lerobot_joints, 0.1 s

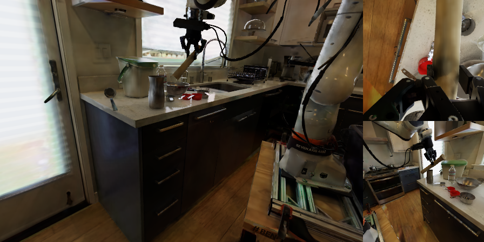R joints -5 -7 -3 -111 -16 114 85, 560 -128 262, 14 -26 -95, 99 6 13, 35. Camera 135 741 267, 44 -83 -35, -87 -49 6
{"j1.pos": -4.7, "j2.pos": -7.1, "j3.pos": -2.7, "j4.pos": -111.1, "j5.pos": -16.0, "j6.pos": 114.1, "j7.pos": 85.1, "grip.pos": 41}

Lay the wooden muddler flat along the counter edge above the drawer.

{"j1.pos": -6.5, "j2.pos": -4.6, "j3.pos": -6.1, "j4.pos": -111.3, "j5.pos": -7.0, "j6.pos": 116.1, "j7.pos": 80.9, "grip.pos": 0}
